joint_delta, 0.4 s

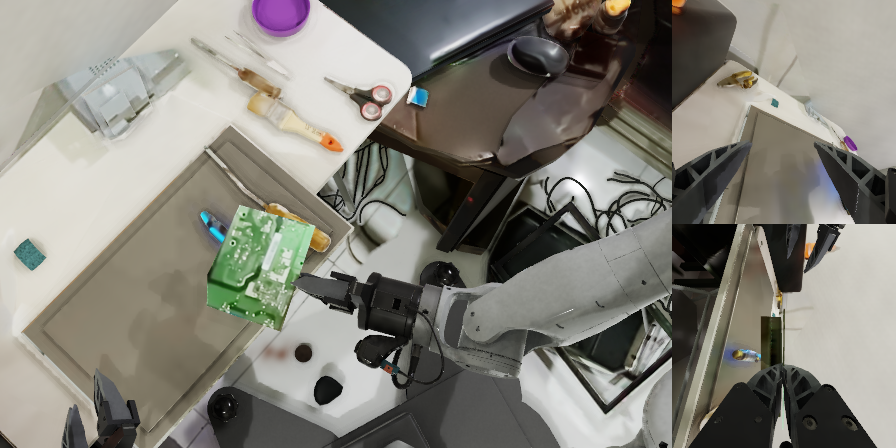R joints -36 -34 -27 -123 -33 34 -29, 326 14 234, 66 74 -14, 9 12 99, 2. L joints 140 -93 -118 -136 -55 28 -6, 308 311 233, 93 -1 -37, 23 -76 61, 74. Camera 163 42 1068, 24 -12 -96, -44 -90 0

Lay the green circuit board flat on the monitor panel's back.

R461374534511489593566498 L500500500500500500500499
